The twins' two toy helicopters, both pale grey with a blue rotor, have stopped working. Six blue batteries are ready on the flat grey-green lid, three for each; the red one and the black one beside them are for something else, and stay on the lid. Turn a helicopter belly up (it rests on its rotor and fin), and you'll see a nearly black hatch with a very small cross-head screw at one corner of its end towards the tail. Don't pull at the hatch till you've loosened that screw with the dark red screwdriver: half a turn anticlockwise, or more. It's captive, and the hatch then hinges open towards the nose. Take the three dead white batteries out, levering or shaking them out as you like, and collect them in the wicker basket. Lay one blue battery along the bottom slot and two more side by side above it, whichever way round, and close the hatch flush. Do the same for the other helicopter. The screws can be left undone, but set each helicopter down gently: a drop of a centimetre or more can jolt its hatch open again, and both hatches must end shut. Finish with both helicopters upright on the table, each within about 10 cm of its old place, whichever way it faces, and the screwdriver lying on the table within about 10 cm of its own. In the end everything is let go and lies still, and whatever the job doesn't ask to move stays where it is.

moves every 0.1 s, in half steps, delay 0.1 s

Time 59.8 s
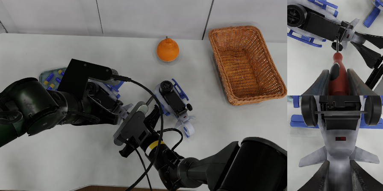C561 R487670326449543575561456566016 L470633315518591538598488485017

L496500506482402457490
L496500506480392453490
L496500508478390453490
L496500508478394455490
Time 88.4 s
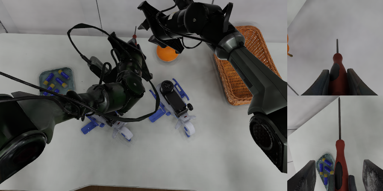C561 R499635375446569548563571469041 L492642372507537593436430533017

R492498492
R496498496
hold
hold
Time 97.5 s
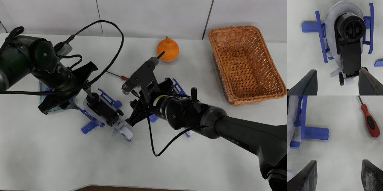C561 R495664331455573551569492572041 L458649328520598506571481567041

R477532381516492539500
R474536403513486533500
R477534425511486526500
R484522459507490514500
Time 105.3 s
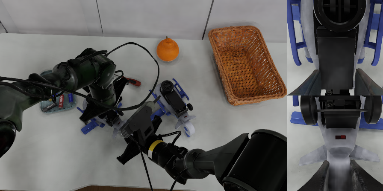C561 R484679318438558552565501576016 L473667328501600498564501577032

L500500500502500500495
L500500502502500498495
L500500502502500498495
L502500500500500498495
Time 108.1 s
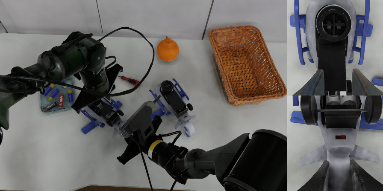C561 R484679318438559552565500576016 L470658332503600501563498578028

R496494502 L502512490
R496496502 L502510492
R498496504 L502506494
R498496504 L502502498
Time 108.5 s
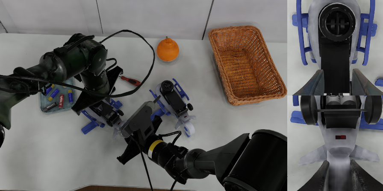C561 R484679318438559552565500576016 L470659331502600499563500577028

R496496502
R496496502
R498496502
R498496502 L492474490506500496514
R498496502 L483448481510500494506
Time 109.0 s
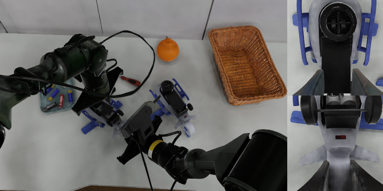C561 R484679318438559552565500576016 L470659330501600499563500577034

R498496502 L500446464512500491505
R498498502 L524454455512500491500
R498496502 L540488452506500496500
R498496502 L546514460502498498500
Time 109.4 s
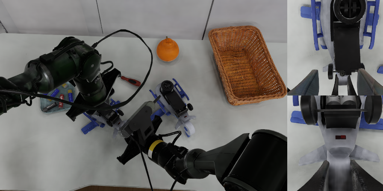C561 R484679318438559552565500576016 L471653322504600502564496576038

R498496502 L531534479498496500500
L518548497498496502500
L508554508496498502500
L506554510496498502500
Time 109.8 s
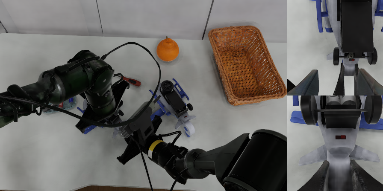C561 R484679318438559552565500576016 L475659319502600499564500577038

L506534510
L505516512
L491496520
L477484531
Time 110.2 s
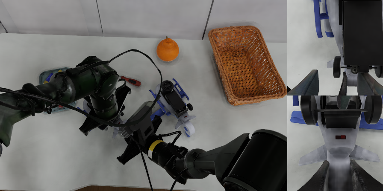C561 R484679318438559552565500576016 L475664319500600497564502577038

L466472542
L456460550506498498500
L443462561508498500500
L433470565508496502500
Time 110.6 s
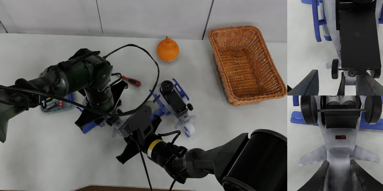C561 R484679318438558553565500576016 L471660323503600496564501577038

L438484557
L446492550
L456498542
L460502540
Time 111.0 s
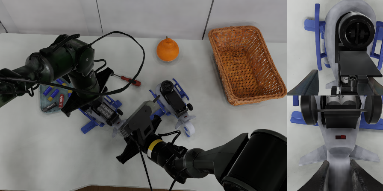C561 R484679318438558553565500576016 L462659331502600497563500578038

L473500529
L483498521
L507484514506500498500
L526470509508500498500
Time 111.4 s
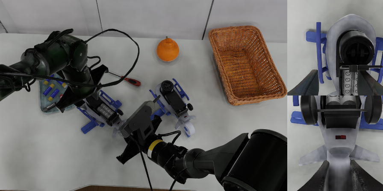C561 R484679318438558553565500576016 L460659333502600497564501577038

L534462507508498498500
L540458502508498498500
L524468503508498498500
L510476506506498498500
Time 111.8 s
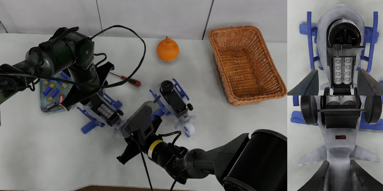C561 R484679318438558553565500576016 L466656332503600499564499577038

L502484508506498498500
L500486510
L500486510
L500486510
L498488508
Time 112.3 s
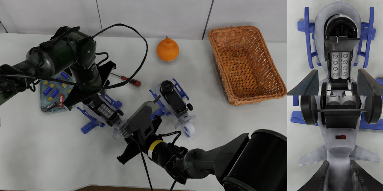C561 R484679318438558553565500576016 L466655333504600500564498577038

L498492506
L498496504
hold
hold
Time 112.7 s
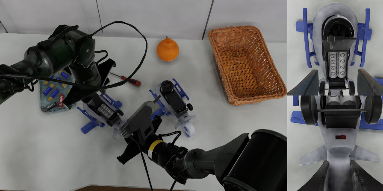C561 R484679318438558553565500576016 L466654333504600501563496577038

hold
L484474507504500500500
L469448513508500500500
L432454545510500500495
L401476572508502502495
L390524593500504504495
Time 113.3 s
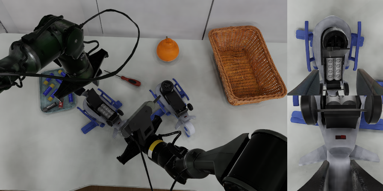C561 R484679318438558553565500576016 L458646340505600508562490578034

L396560599492506504495
R494476504504500506490 L408594592486508505495
R488450507508500510490 L416608586486508505500
R491428516511504516490 L425616573486508505500
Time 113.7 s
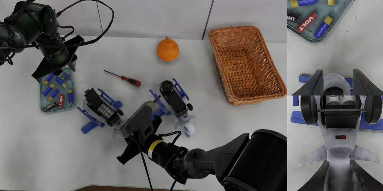C561 R484679318438559552565500576016 L440658356501600503563497578029

R493410528513508521490 L431618567488508503500
R508396550509524534490 L446602554492508502500
R529394571504540542490 L458586542494506502500
R550392584498552550490 L477554523
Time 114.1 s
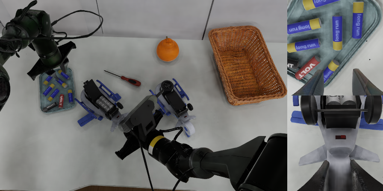C561 R485668322437552558570505571016 L429675365500600496564503577029

R562390589498556554490 L493528512
R570388587502556556490 L500512506
R574388583504554556490 L502506506
R581392575504554556490 L502508504
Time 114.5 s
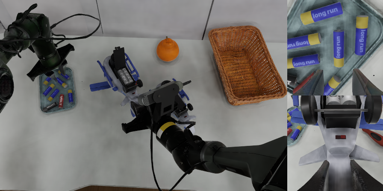C561 R495656334447542574585528545016 L428677366500600496564503577029

R589396570504554554490 L502508502
R597402564506554554490 L500508502
R603408560506554554490 L500506500
R606414553508554554490
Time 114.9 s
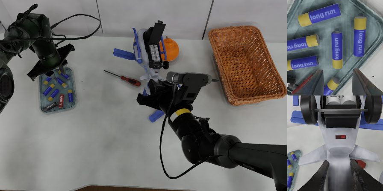C561 R508645344461533586584551518016 L428678366500600496565503576029

R610420547508552554490
R614426541508552552490
R616432535508552552490
R615440529508552550490
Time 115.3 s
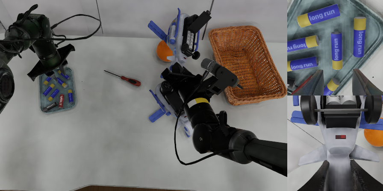C561 R525638350480527594568573494016 L428678366500600496566503576029

R615446525510552550490
R613454521510550550490
R611460519512550550490
R605466519512550552490
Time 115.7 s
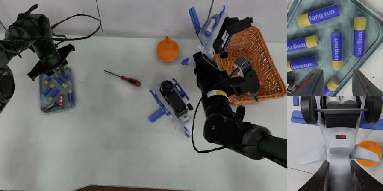C561 R541635354499526597542588477016 L428678366500600496566503576029

R599470518514548551490
R589474520516548551490
R581474524520546551490
R571478529522544551490
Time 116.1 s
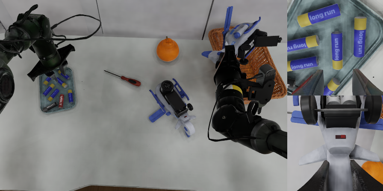C561 R555634356516526595506596472016 L428678366500600496566503575029

R563488531524544549490
R554494534526542549490
R546496536528540549490
R538492540532538549490
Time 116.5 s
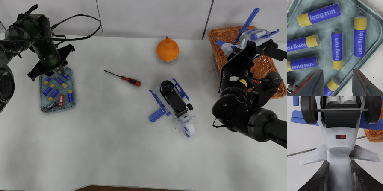C561 R562636361530525592472595483016 L428678366500600496566503575029

R534490543534536549490
R528490543536536548490
R524490543538534548490
R520488541542534546490
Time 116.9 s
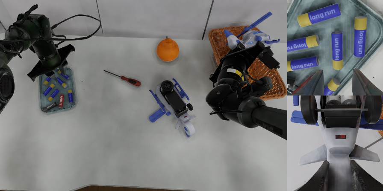C561 R566637367540522589444583504016 L428678366500600496566503575029

R518488539544532546490
R516486537546532544490
R510484536546530544490
R507486532544526538490
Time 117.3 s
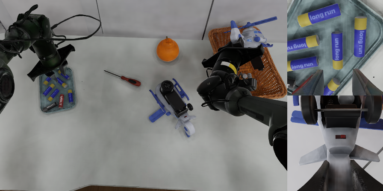C561 R567638373550517585427561531016 L428678366500600496566503575029

R503488526540522534490
R503488516527516521490
R502486508516508509490
R502484502510504500490
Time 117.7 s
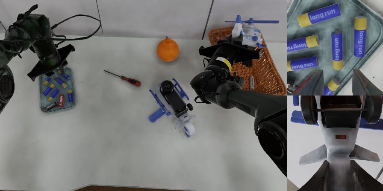C561 R568639376555514582422543545016 L428678366500600496566503575029

R502484502508504496490
R502484502508504496490
R502484502506504496490
R500486500506502496490
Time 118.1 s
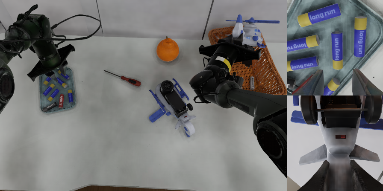C561 R569638376556512582423543547016 L428678366500600496566503575029

R498492500
R498496500
hold
hold
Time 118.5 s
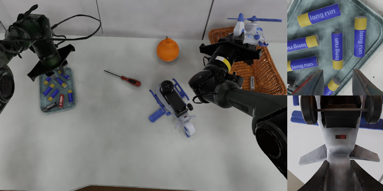C561 R569637376557510581424543548016 L428678366500600496566503575029

hold
hold
hold
hold
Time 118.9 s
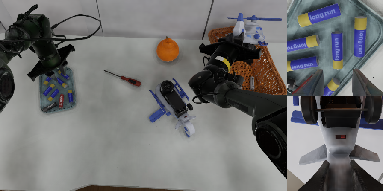C561 R568637376557510582424543548016 L428678366500600496566503575029

hold
R482494497495492484490
R462486492491482466490
R441478487488474446490
R429474483485468437490
R423468479489466432490
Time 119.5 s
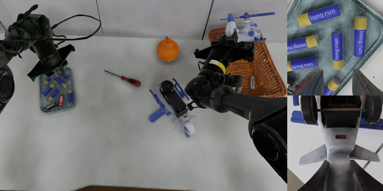C561 R560636375547503588430562535016 L428678366500600496566503575029

R421462477491466432490
R419464476493466432490
R417466476493466430490
R415470472495466430490
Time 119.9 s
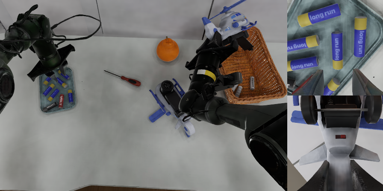C561 R545632372527495596451586518016 L428678366500600496566503575029

R415474468497466430490
R414480464499466430490
R414482462501466430490
R416486458503466432490
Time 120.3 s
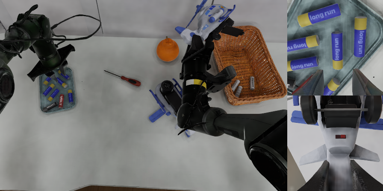C561 R530632367502493600483598507016 L428678366500600496566503575029

R416490456503464432490
R416498452503464432490
R416506450503464430490
R416516446503464430490
